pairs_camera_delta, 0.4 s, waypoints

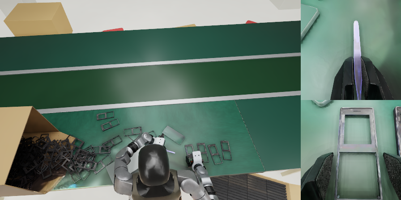R 262 360 1091, -9 -26 96, 99 -10 6, 62. L 93 321 1116, 75 54 38, -28 78 -55, 8. Camera 1117, -1 -57 -82

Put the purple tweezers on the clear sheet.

R: position x=+0 y=-20 z=-29 rotation rx=+0.2 ry=+0.1 rz=+0.3 grip=+1 | L: position x=-10 y=-7 z=-19 rotation rx=-0.2 ry=-0.2 rz=+0.1 grip=-8
